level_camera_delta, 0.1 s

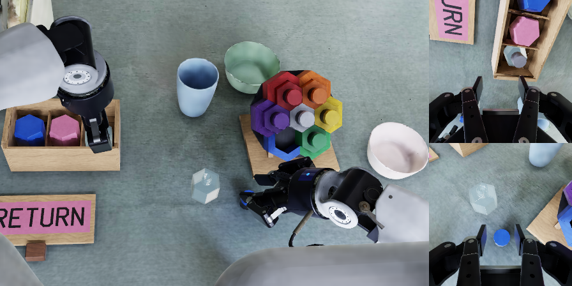R 168 782 422, -51 75 41, 61 -2 79, 41. L -91 708 475, 9 98 17, -26 -14 96, 57. Camera 845, 11 83 54, 99 -13 0

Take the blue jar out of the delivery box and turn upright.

R500500500500500500501 L467497510498503512499
